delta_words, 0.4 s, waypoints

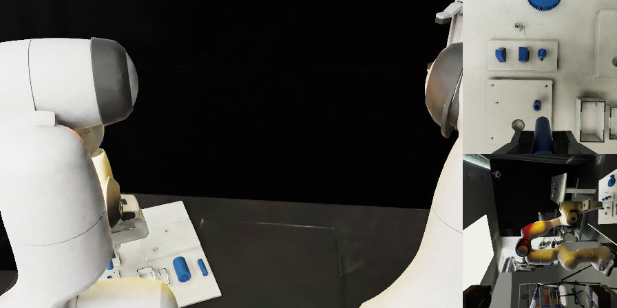R 370 265 775, -92 10 -37, 10 99 4, 78. L -291 767 752, 1 100 -1, 93 0 36, 15. Camera 880, 0 54 84, 100 0 0

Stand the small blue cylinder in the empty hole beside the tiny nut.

R right 0 L left 26 down 48 near 43 tipaway 1 cw 2 close 15
